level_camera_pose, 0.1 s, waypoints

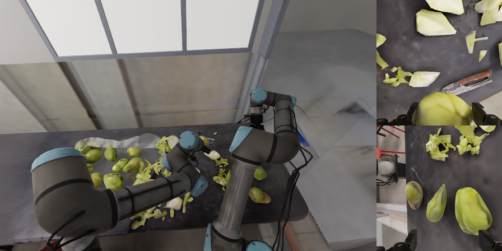R 421 809 652, 1 73 -68, -1 68 73, 87. L 66 776 589, 23 83 52, -82 -13 56, 78. Camera 974, -1 71 70, 100 1 0
R605702413501573432499568573087 L516694397523583552418487556078

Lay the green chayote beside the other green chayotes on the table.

R600702413497577436491563577088 L516694397523583551418488556038
